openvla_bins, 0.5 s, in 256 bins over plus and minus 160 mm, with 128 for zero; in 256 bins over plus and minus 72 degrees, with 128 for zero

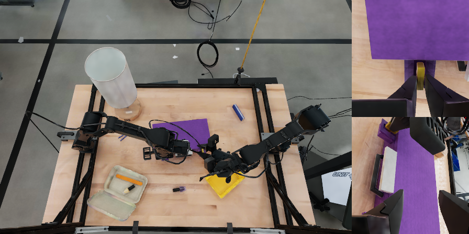R 107 145 943, -74 -21 64, -10 -90 -41, 33. L -53 184 1001, 0 42 91, 99 -11 5, 7. Camera 1055, -1 -41 -91

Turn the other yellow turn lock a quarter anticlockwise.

128 128 128 128 128 128 109 127 127 128 129 128 128 71
